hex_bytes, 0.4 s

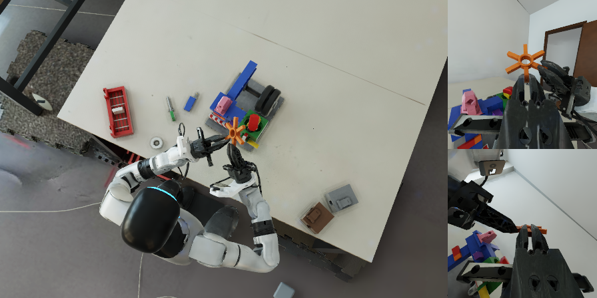R 22 1115 269, -34 -58 74, 56 -76 -33, 9. L 7 1137 299, 87 -45 22, 21 -8 -97, 9. Camera 1398, 0 97 23, 100 0 0

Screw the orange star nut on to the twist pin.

8027FF803800800800FFF8008008008028077FBC4C
